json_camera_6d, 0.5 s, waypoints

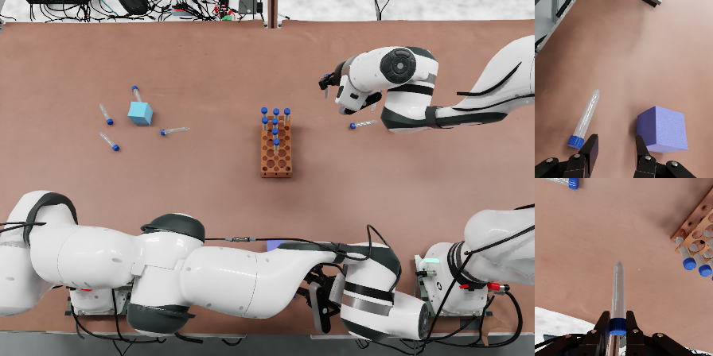R 187 -300 971, -22 -20 95, -89 45 -11, 20. L 88 296 907, -63 3 77, -14 -99 -8, 42. Camera 1045, -1 -35 -94
{"right": {"position": [0.187, -0.300, 0.971], "rotation": [0.408, 0.869, 0.280, -0.885, 0.451, -0.112], "gripper": 0.020}, "left": {"position": [0.088, 0.296, 0.907], "rotation": [-0.760, 0.166, -0.628, -0.145, -0.986, -0.085], "gripper": 0.042}}

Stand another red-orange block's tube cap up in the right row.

{"right": {"position": [0.123, -0.266, 0.966], "rotation": [0.469, 0.799, 0.376, -0.802, 0.564, -0.197], "gripper": 0.000}, "left": {"position": [0.091, 0.329, 0.915], "rotation": [-0.783, -0.066, -0.618, -0.037, -0.988, 0.152], "gripper": 0.042}}
